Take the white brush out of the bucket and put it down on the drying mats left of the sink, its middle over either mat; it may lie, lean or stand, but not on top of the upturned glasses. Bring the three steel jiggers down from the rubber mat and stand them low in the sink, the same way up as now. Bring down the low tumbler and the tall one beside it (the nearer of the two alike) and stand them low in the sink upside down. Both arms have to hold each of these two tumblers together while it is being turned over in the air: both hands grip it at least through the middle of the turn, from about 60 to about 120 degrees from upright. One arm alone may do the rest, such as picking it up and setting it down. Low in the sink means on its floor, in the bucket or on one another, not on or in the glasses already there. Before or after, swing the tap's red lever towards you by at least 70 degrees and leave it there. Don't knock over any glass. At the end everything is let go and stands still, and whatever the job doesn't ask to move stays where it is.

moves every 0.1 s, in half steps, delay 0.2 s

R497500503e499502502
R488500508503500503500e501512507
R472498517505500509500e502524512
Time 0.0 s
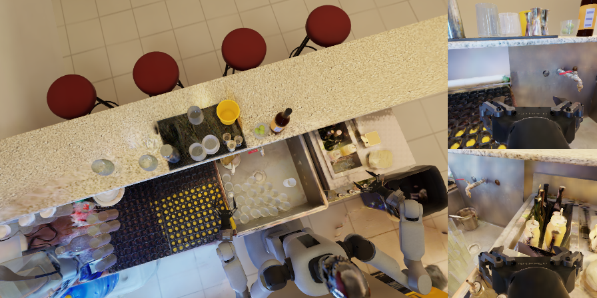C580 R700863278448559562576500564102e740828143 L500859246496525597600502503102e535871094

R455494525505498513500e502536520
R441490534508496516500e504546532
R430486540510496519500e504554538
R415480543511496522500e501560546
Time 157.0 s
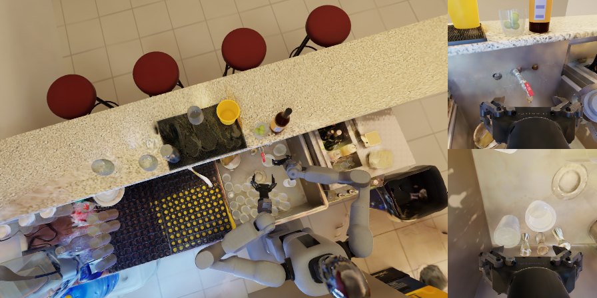C580 R598938315487590541405500470102e688834267 L557852280507547588600500492101e476825165

L503496493
L504496495
L505496498
L505498498
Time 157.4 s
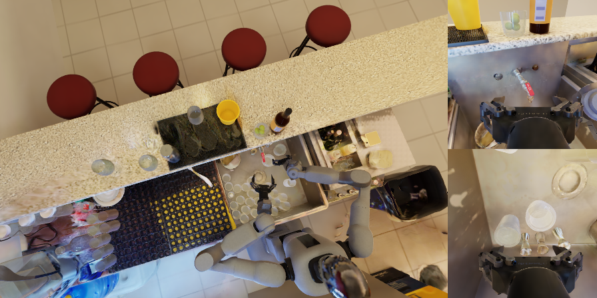C580 R599938315487590541405500470102e688834267 L556851279507548588600500492101e475823164

L505498498
L505498498
hold
hold
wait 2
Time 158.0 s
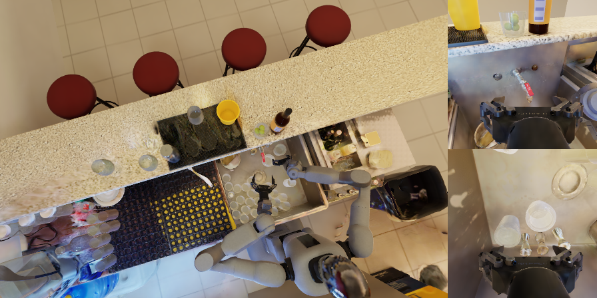C580 R599938314487590541405500470102e689833267 L557851279507547588600500492101e475823164

hold
hold
hold
hold
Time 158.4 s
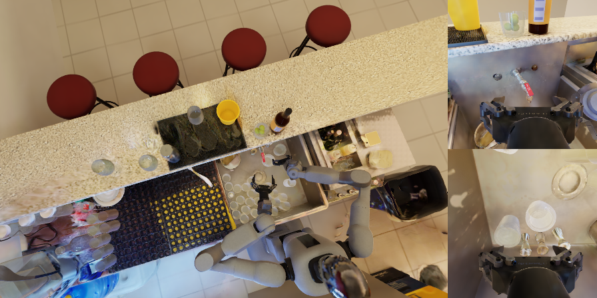C580 R599938314487590541405500470102e689833267 L557851279507547588600500492101e475823164

hold
hold
hold
hold
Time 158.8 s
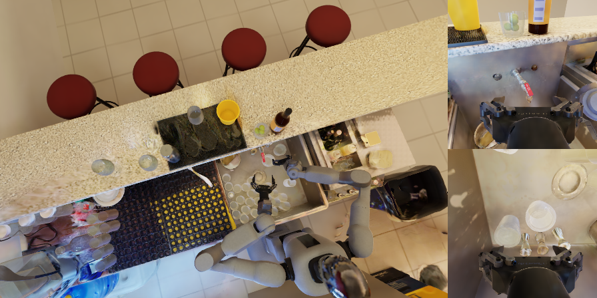C580 R599938314487590541405500470102e689833267 L557851279507547588600500492101e475823164

hold
hold
hold
hold
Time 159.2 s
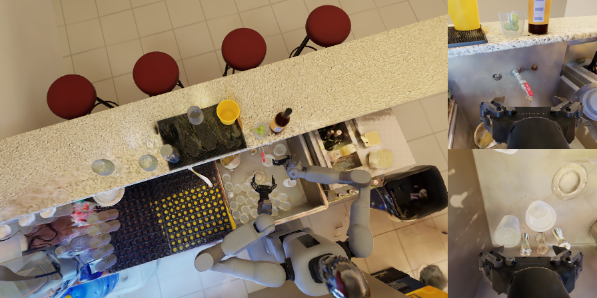C580 R599938314487590541405500470102e689833267 L557851279507547588600500492101e475823164

done
